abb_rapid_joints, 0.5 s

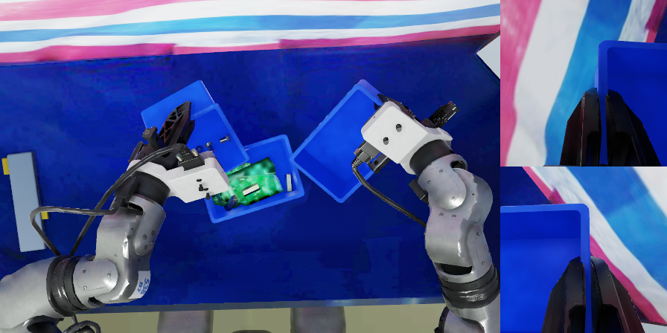R joints -35 -48 7 -14 5 49 46, 358 -174 162, 65 37 -66, 71 -60 37, 3. L joints -49 53 -38 -43 3 68 -19, 344 74 199, 82 -35 -45, -55 -31 -77, 3. Camera 299 -3 877, -3 0 -100, 0 -100 0
T_ROB_R: MoveAbsJ [-35.0,-48.0,6.6,-14.3,5.4,48.6,45.9], vmax, fine, tool0;
T_ROB_R: g_MoveTo 3.0;
T_ROB_L: MoveAbsJ [-49.4,53.4,-38.4,-43.0,3.5,68.1,-18.9], vmax, fine, tool0;
T_ROB_L: g_MoveTo 2.9;

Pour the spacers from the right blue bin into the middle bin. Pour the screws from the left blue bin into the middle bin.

T_ROB_R: MoveAbsJ [-27.3,-47.2,-5.5,-6.7,11.4,53.5,47.2], vmax, fine, tool0;
T_ROB_R: g_MoveTo 0.0;
T_ROB_L: MoveAbsJ [-52.9,50.8,-60.4,-47.2,19.6,63.4,-6.7], vmax, fine, tool0;
T_ROB_L: g_MoveTo 0.0;
